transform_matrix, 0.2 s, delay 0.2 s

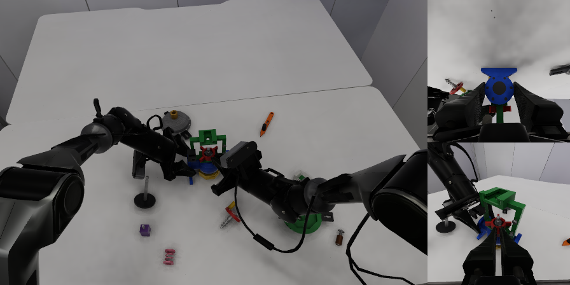R 414 -7 86, 74 57 -36, 61 -79 0, 4. L 437 62 45, 0 -65 -76, 100 1 -2, 52. Camera 14 44 688, 60 -6 -80, -10 -99 0
right matrix: 0.281 0.610 0.741 0.414 0.220 -0.792 0.569 -0.007 0.934 0.003 -0.357 0.086; gripper: 0.004
left matrix: -0.021 1.000 -0.004 0.437 0.759 0.013 -0.651 0.062 -0.651 -0.017 -0.759 0.045; gripper: 0.052

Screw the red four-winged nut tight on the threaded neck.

right matrix: 0.266 0.615 0.743 0.414 0.213 -0.789 0.577 -0.007 0.940 0.005 -0.341 0.083; gripper: 0.000
left matrix: -0.016 1.000 0.019 0.440 0.764 0.025 -0.645 0.064 -0.645 0.005 -0.764 0.045; gripper: 0.011
